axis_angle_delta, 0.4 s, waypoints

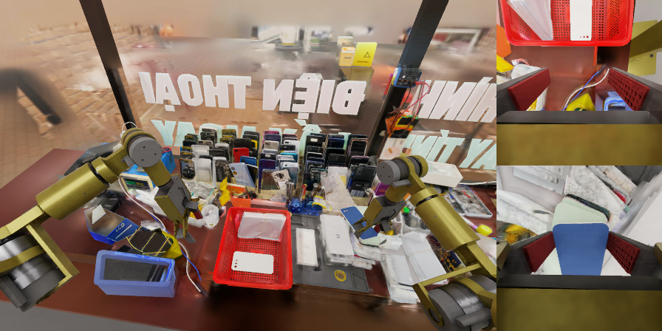R 577 -438 67, 10 1 -100, -24 97 -1, 71. L 518 165 166, -3 -29 -96, -99 10 0, 82. Base. Camera 60 1 809, 77 0 -63, 0 -100 1

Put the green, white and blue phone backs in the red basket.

right position: 0.0 0.0 -0.1; rotation: 0.15 0.90 -0.40 0.1; gripper: 6.1
left position: -0.1 0.0 -0.1; rotation: 0.42 0.56 0.71 0.2; gripper: 8.3
base: 0.0 0.0 0.0
